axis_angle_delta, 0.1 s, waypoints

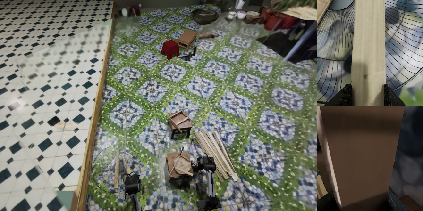R 330 -242 85, -10 79 -60, -2 -61 -79, 35. L 331 369 161, 50 27 -82, 38 -92 -6, 33. Camera -8 147 1897, 59 -9 -81, -14 -99 0

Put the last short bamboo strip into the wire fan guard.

right position: -0.2 0.3 -0.7; rotation: 0.95 0.17 -0.25 2.0; gripper: 0.0
left position: 2.0 1.3 0.1; rotation: -0.29 0.34 -0.89 3.8; gripper: 0.0
